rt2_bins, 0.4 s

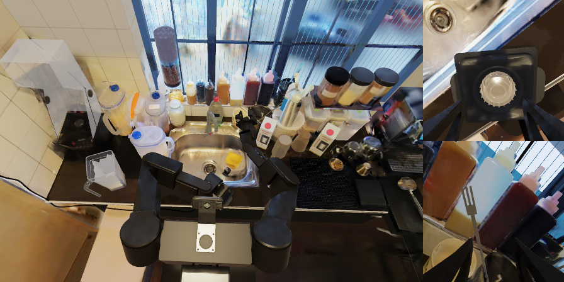R 717 -174 397, 99 7 10, 0 -81 59, 49. L 304 -36 261, 15 -12 -98, -61 -79 0, 67. Camera -115 -19 1381, 54 2 -84, 4 -100 0

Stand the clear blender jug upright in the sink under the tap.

0 100 129 130 128 128 128 128 144 160 153 121 118 150 82
